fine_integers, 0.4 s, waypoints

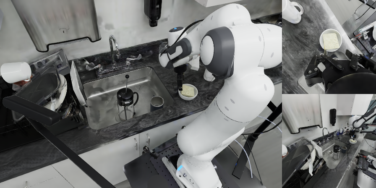R 372 -189 107, -16 -15 -98, -73 69 1, 81. Camera -167 375 863, 58 -32 -75, -48 -88 0
37166,-18883,10714,11617,-26926,1131,8074

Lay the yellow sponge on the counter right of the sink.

35581,-22245,9288,13193,-25871,1719,8021
